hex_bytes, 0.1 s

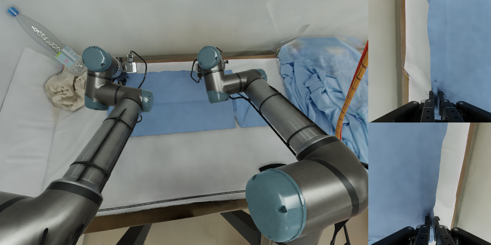R 223 692 489, 39 82 41, -7 -42 91, 9. L -258 691 449, -4 91 41, 7 41 -91, 9. Camera 782, 5 96 29, 100 -5 0

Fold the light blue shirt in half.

8167FB82F800800800FF5800803833800800800FFF
